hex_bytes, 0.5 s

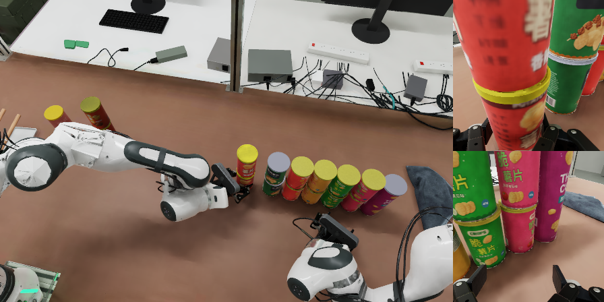R 389 1022 312, 60 47 65, 74 0 -67, 88. L 70 1045 483, 71 46 53, 59 2 -81, 63. Camera 1083, 0 86 50, 100 0 0

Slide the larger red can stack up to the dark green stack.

8008008008008008000118098248198098027FCBD4
